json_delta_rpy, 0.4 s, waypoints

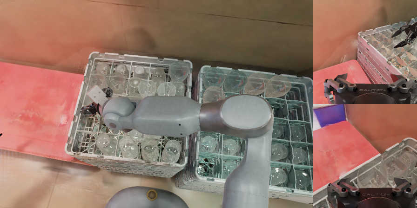R 477 279 842, 40 57 -72, 82 -57 0, 100. L 297 553 944, 68 -43 -59, -50 -86 5, 101. Camera 168 -29 1667, 36 5 -93, 13 -99 0

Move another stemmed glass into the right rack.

{"right": {"position": {"x": 16.7, "y": 18.5, "z": -34.2}, "rotation": {"roll": -0.2, "pitch": -0.2, "yaw": 0.3}, "grip": 1.00}}
